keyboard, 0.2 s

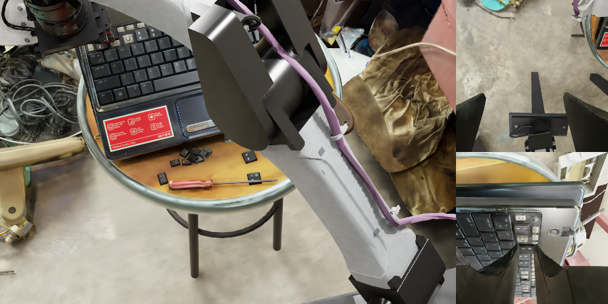R -167 599 526, -9 92 39, -25 -40 88, 16. L -359 396 323, -12 88 46, 97 0 26, 87. Camera 713, 0 87 50, 100 0 0

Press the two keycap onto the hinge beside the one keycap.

R> a1 s1 x8
